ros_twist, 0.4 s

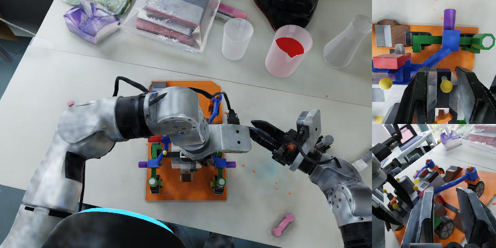R 306 -146 162, 49 86 -13, 75 -49 -45, 20. L 245 -63 120, 4 -25 -97, -99 -17 0, 24. Camera 83 -44 682, 37 6 -93, 16 -99 0

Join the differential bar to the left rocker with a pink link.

right_twist: {linear: {x: 0.000, y: 0.000, z: 0.000}, angular: {x: 0.00, y: 0.00, z: 0.00}}
right_gripper: {position: 0.022}
left_twist: {linear: {x: 0.009, y: 0.018, z: 0.062}, angular: {x: 0.00, y: -0.02, z: 0.02}}
left_gripper: {position: 0.064}
